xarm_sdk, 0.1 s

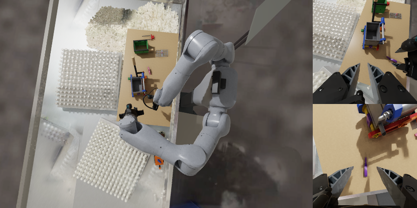R 346 84 145, 16 -3 -99, -20 -98 -1, 62. L 486 161 256, 13 -41 -90, -96 -28 -2, 19. Camera 334 175 1167, 1 -7 -100, -99 -10 0
right.set_servo_cartesian([345.8, 83.8, 145.4, -179.6, -9.1, -11.8])
right.set_gripper_position(637)
left.set_servo_cartesian([485.6, 161.5, 255.8, -179.0, -25.6, -74.2])
left.set_gripper_position(195)

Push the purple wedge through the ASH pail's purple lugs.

right.set_servo_cartesian([346.1, 83.7, 145.7, -179.7, -9.2, -11.8])
right.set_gripper_position(597)
left.set_servo_cartesian([485.6, 161.2, 255.9, -179.1, -25.6, -74.1])
left.set_gripper_position(206)
